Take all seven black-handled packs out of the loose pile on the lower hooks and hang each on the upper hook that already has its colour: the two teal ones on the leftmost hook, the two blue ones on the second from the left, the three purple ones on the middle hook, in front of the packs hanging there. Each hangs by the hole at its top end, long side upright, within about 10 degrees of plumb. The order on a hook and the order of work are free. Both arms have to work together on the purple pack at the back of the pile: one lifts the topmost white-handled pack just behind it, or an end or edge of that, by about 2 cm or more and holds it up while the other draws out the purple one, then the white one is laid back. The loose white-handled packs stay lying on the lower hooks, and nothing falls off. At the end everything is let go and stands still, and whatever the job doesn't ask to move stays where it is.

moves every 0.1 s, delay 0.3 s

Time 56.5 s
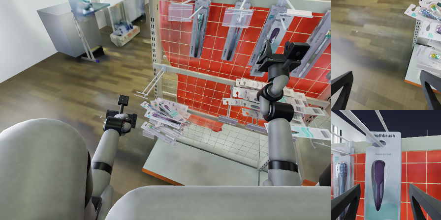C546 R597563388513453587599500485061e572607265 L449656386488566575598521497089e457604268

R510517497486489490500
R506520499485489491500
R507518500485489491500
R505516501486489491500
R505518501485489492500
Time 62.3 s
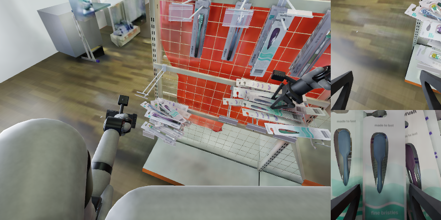C546 R615623376458589517547505588061e611559281 L449656386488566575598521497089e457604268

R500499500500500500478
R500499500500500500489
hold
R500499500500500500495
R500499500500500500495
R500499500500500500506
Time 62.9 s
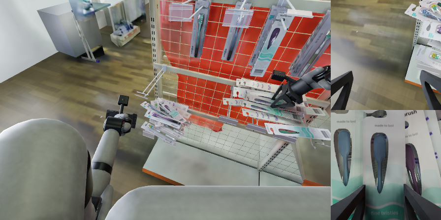C546 R615623376458589517547505588045e611559281 L449656386488566575598521497089e457604268

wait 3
R499491498
R498483496
R498479495
R502480493
R501488495
R501495497
R500500497
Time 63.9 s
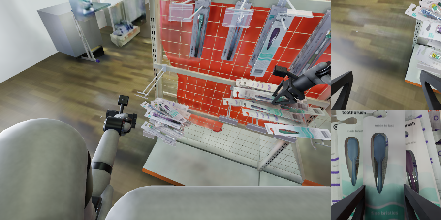C546 R614618376458589518546504589045e613557279 L449656386488566575598521497089e457604268

R500500497
R500500497
R500500497
hold
hold
hold
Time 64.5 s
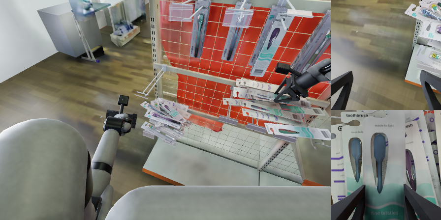C546 R614615375458589518546503588045e614556278 L449656386488566575598521497089e457604268

R488492499504498507500
R477483499509495513500
R476479500512494514500
R478477502512495513500
R476478504513496513500
R475478506514497513500
